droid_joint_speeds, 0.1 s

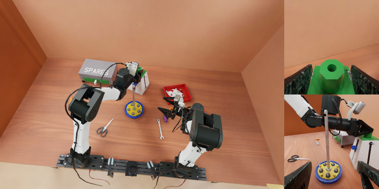R joints -11 99 22 80 -80 4, 307 -140 187, 37 93 0, 93 -37 -2, 69. L joints -24 118 68 40 0 0, 542 19 190, 91 -39 -17, -39 -92 0, 57. Camera -132 -47 920, 55 3 -83, 9 -100 2

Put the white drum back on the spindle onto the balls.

[0.00, 0.00, 0.00, 0.00, 0.00, 0.00, 0.25, 0.00, -0.02, -0.02, -0.02, 0.00, 0.00, 0.38]
